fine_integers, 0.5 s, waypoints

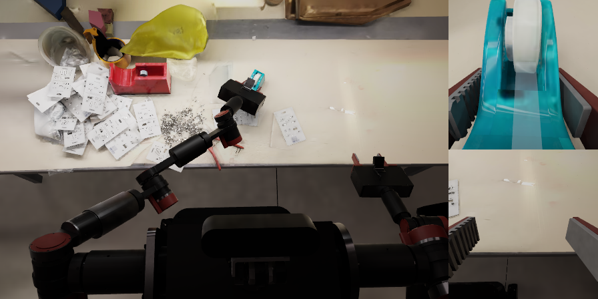R 310 -407 129, 79 -1 -62, -2 -100 -1, 70. L 615 -70 30, 66 -38 -65, -50 -87 0, 49. Camera 17 50 1187, 30 -1 -95, -2 -100 0
30979,-40670,12856,-28251,409,-13719,7000,61532,-7047,2958,25774,-6881,11962,4919

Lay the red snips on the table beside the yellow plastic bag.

30968,-40664,12854,-28261,400,-13699,7000,61606,-6987,2930,25758,-6894,11985,6976
